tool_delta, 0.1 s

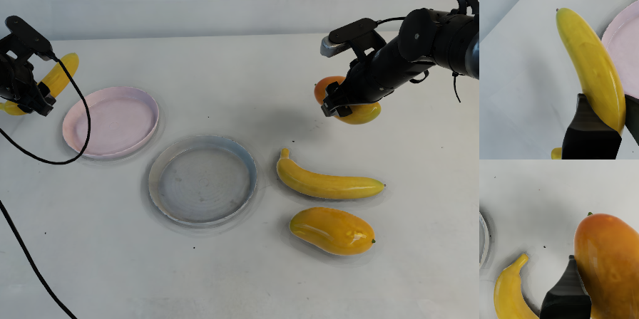R 157 478 505, -28 86 43, 85 1 52, 60. L -375 475 541, 3 84 54, 74 35 -57, 37. Camera 564, -3 78 62, 100 4 0

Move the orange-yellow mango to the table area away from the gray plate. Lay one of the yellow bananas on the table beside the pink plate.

R510526518494503508459 L476474511503497495463
